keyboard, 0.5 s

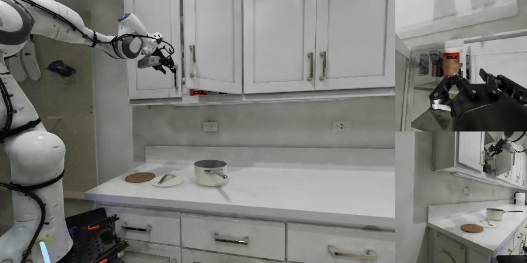R -168 -309 997, 40 43 81, -90 -1 45, 55. Camera 356, 0 5 100, 100 2 0

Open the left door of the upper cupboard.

> r1
